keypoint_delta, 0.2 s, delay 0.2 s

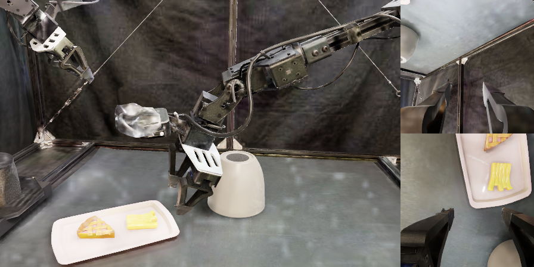R -42 292 552, -43 90 11, -22 -22 95, 62. L -253 121 778, 56 71 43, -60 0 80, 39. Camera 392, 0 31 95, 100 0 0

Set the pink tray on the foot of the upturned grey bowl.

R435511474537513511515503512 L500500500497500504503499497
